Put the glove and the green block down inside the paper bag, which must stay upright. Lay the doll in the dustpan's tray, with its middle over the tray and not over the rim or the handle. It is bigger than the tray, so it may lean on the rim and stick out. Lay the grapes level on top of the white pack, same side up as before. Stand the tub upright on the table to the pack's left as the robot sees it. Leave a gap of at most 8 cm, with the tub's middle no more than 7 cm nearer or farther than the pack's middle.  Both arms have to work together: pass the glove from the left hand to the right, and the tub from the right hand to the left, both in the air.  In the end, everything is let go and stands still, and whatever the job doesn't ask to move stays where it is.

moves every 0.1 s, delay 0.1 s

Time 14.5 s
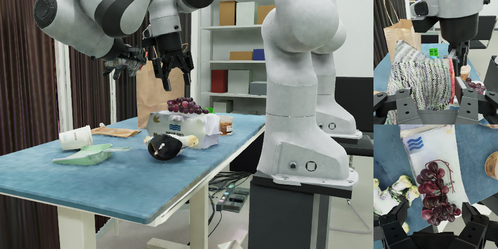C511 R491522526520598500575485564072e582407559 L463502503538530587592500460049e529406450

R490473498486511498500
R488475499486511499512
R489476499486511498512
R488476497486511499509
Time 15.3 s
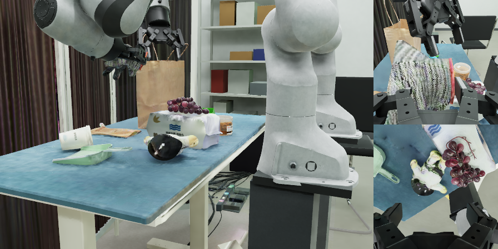C511 R480501524514588455594503535084e584406564 L463502503538530587592500460049e529406450

R486477497487512501500
R486478496487513502500
R485479495487513502500
R485481493488513503500
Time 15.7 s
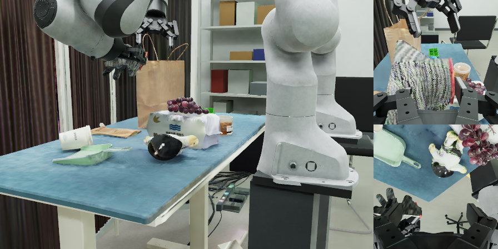C511 R473492523502578437598509515084e586406565 L463502503538530587592500460049e529406450

R484483491488513503500
R489490492491510502500
R495497493495506501500
R496500494497504502500
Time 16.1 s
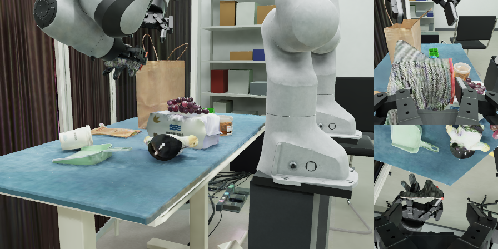C511 R467486520489568427599513497084e588405565 L463502503538530587592500460049e529406450

R496499493496505502500
R497499493496505501500
R497499494496504501500
R498498496498502501500
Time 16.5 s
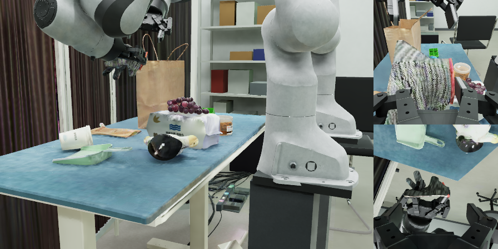C511 R465486518484564425599513490084e588405564 L463502503538530587592500460049e529406450

hold
hold
hold
R498506492500500499500
R496513484500499498500
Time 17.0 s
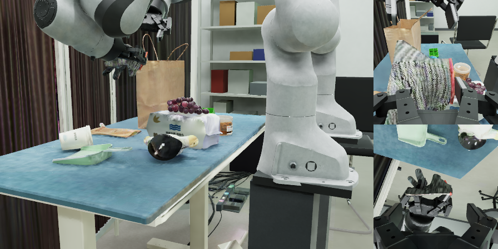C511 R465486517483563424598514489084e587405564 L463502503538530587592500460049e529406450

R493518479
R493515482500499498500
R496507490
R497505492
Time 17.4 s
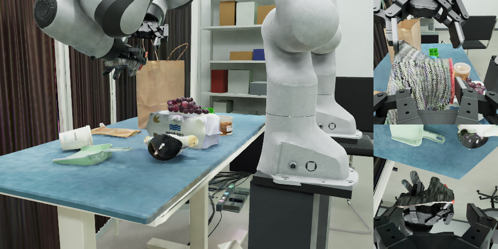C511 R463492509485563424599511490084e583407564 L463502503538530587592500460048e529406450

R497506492
R498508491
R497506493
R497503495
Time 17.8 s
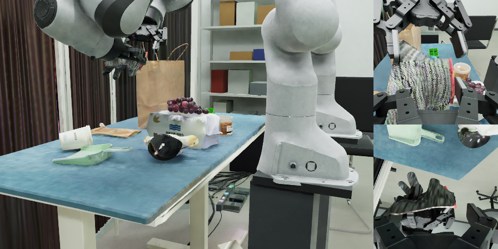C511 R463495506486564424599511490084e580408564 L463502503538530587592500460048e529406450

R498503494
R498505493
R498504494
R498502497500501500460
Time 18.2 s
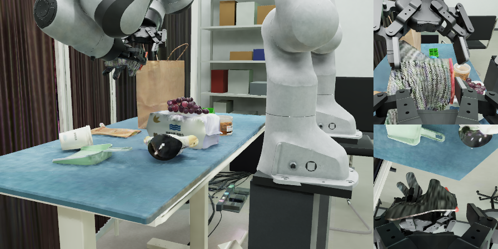C511 R462497504486564424599511490084e579408563 L463502503538530587592500460048e529406450

R498500499500500500460
R499500499500500500460
R500500499500500500460
R500500499500500500460
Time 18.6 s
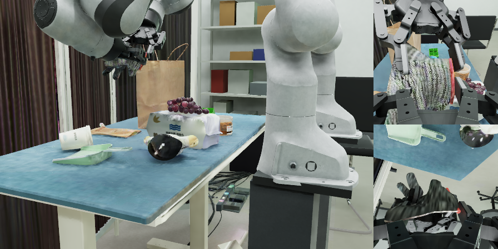C511 R462497503485564424599511490059e579409563 L462502502538531587592500460048e529406450

R499500499500500500460
R499500499500500500460
R499500499500500500460
hold
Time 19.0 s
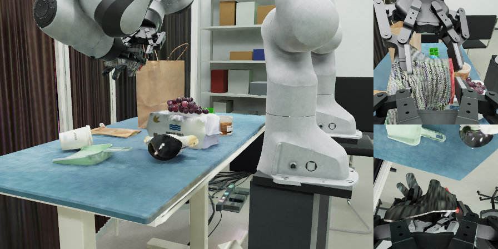C511 R462497503486564424599511490056e579409563 L462502502538531587592500460048e529406450

hold
L501499501500500500530
L500499500500500500530
L498497495500500500530
L494496488500500500523
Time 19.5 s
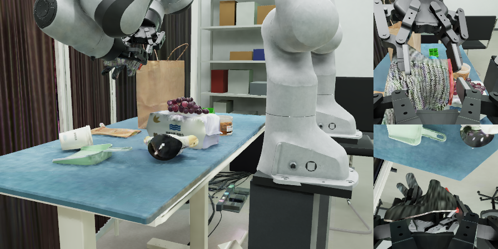C511 R462497503485564424599511490056e579409563 L463502502538530587592500460059e529406450

R502502500 L489492478499499501515
R502503502 L485489472499498501506
R502491510503507500490 L488485476494493502500
R500475515506514500490 L492485484491489503500
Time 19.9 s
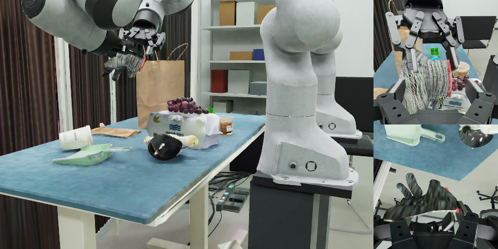C511 R462498504485564425599510488056e580408563 L459498494536532588593500462078e531405449

R506470519508516499490 L496481490488486504500
R507477520507515498490 L496481489488485503500
R503486526506515497490 L495484488488485503500
R503487528507515497490 L495485489489486502500
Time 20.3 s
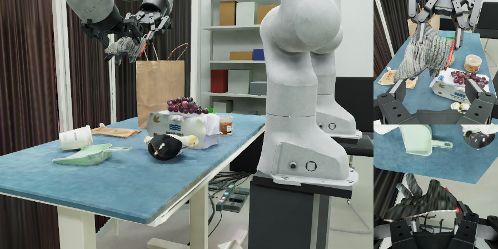C511 R462487512470571437594511467056e592404560 L456489490517547587598500481078e549401450

R505485528507515496490 L500496494488486501500
R506487528507516496490 L505506498487485501500
R505491530506516496490 L509518503487485501500
R504492531506516496490 L509520505488485500500
